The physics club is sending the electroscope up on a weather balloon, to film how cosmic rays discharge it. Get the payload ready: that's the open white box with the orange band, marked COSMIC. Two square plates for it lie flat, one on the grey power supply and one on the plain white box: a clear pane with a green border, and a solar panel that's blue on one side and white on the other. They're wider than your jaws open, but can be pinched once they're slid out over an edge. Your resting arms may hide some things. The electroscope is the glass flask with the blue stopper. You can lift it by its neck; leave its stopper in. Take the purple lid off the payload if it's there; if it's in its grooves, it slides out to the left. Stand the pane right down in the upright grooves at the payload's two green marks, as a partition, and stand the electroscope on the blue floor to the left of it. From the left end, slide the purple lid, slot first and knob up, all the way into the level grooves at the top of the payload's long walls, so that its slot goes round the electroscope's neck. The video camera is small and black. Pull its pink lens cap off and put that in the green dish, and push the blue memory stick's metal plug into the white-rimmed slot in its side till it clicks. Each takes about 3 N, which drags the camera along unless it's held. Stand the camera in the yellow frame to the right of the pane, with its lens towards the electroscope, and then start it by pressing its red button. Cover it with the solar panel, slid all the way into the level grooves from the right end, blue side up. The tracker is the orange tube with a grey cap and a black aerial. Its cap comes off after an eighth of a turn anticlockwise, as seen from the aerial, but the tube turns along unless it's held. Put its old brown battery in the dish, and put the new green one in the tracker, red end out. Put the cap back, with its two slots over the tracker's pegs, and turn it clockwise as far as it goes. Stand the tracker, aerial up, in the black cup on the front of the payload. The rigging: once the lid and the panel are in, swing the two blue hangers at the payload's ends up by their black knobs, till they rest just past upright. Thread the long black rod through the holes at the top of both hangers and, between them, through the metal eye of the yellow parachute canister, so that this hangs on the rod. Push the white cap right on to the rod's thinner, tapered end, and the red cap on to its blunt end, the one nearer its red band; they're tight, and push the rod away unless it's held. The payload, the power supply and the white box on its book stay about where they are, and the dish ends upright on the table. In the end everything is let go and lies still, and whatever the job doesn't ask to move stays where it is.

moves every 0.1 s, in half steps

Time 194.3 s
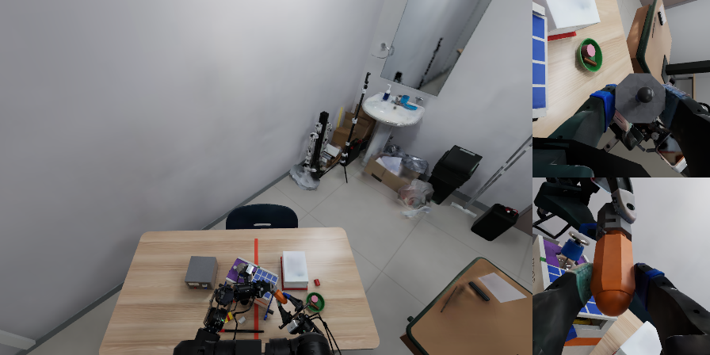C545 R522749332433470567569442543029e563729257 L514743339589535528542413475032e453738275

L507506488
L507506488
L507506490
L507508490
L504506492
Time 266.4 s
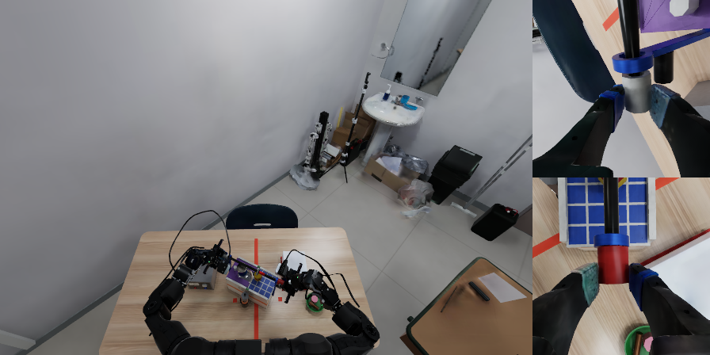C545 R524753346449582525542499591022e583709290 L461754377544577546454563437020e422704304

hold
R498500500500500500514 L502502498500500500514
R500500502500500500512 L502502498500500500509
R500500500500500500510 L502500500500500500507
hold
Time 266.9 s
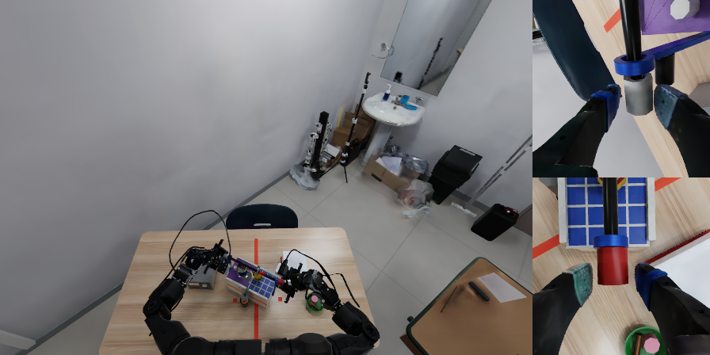C545 R524753347448582526543499590033e583708289 L461754377544577545454563437029e422703303

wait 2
R510484495 L491486489
R520468491 L481470481
R537456482504508502500 L468458468498490494500
R545450476510516505500 L458452464497480488500
R556468461515534511500 L461468450493466476500
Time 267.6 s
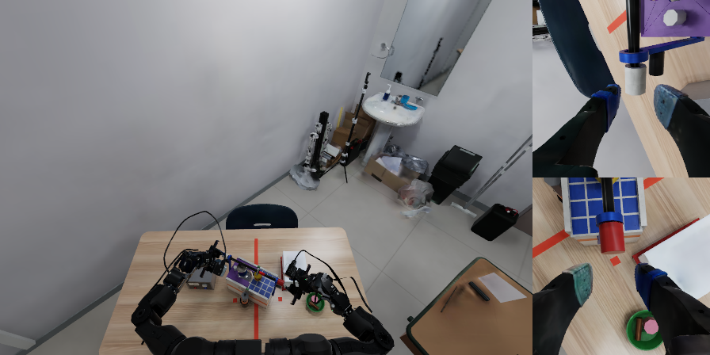C545 R531744343448578535552496586033e589697283 L459746370547574547465565433029e416701296

R559484453519548519500 L463488438488454467500
R563496439517550519500 L466502426482452463500e458474418
R559498437515550519500 L466504426482452463500e464458422
R557500439513548517500 L460504428482450465500
R553496447513546519500 L464502428482450465500
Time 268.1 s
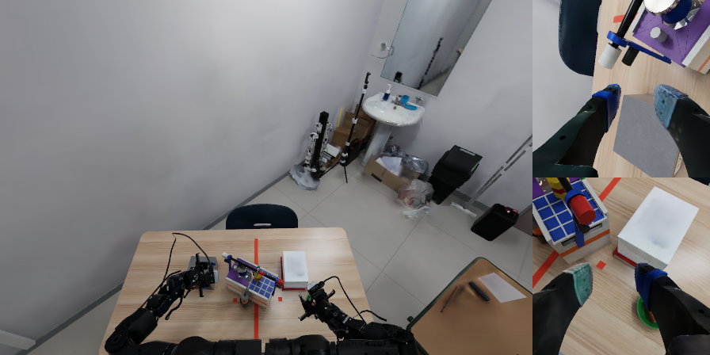C545 R546740332458557570585497553033e590667275 L453743355550562560520560422029e408694278

R540498460509534514500 L466504426480452465500
R530500471506524508500 L466502426480452465500
R513500485504512504500 L466504426480452465500
R505502490 L470506424480454463500
L470504426480454463500
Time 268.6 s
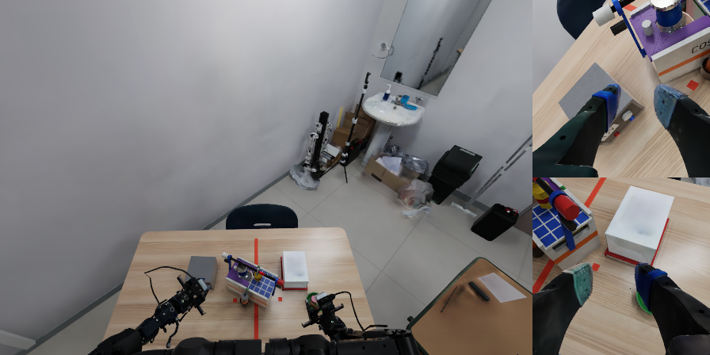C545 R551740327465552578592500540033e589665275 L447741340544554572568532435029e406681266

L470502426480454465500
L472498430482456467500
L473498435484456467500
L479500451487466477500
L486502463489478483500e507466514
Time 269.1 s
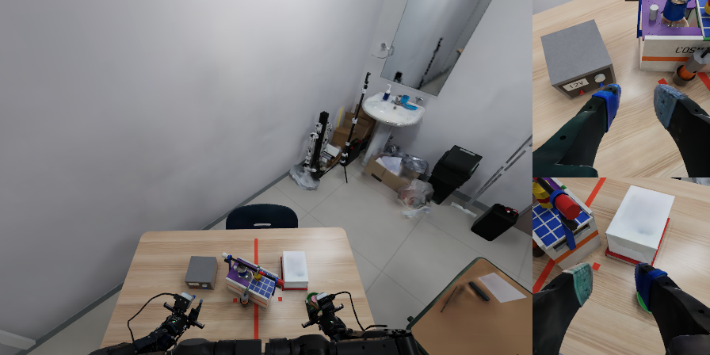C545 R551740327465552578591500540033e589665275 L442740326533552579592502461029e409670262

L493498484494490492500e505478518
L497508488494498500500
L498504494
hold
hold
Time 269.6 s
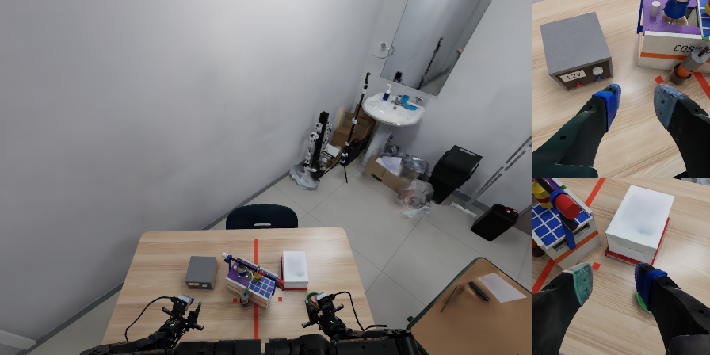C545 R551740327465552578591500540033e589665275 L442741324532553579593499463029e409667264

hold
hold
hold
hold
hold
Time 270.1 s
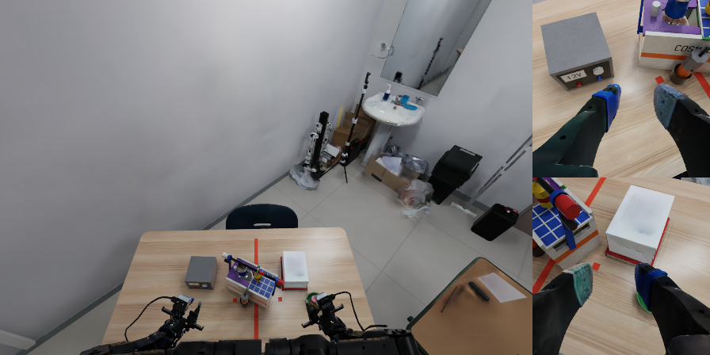C545 R551740327465552578591500540033e589665275 L442741324531553579593499463029e409667264

hold
hold
hold
hold
hold
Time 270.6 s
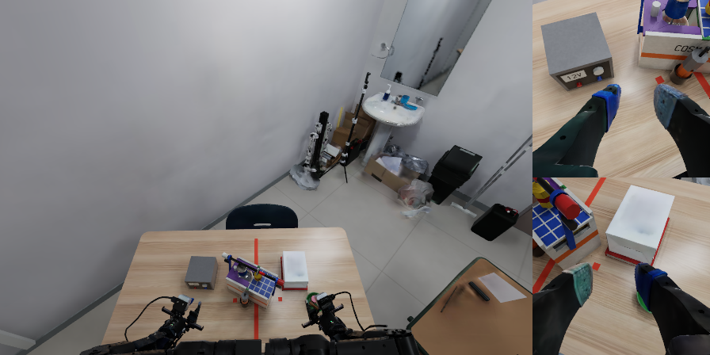C545 R551740327465552578591500540033e589665275 L442741324531553579593499463029e409667264

done
